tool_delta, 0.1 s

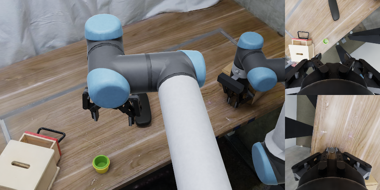R 343 993 890, 0 100 0, -70 0 71, 22. L -75 718 581, 1 100 -2, 98 -2 -18, 85. Camera 1013, 0 73 68, 100 0 0

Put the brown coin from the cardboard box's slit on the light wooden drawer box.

R501500496500500500478
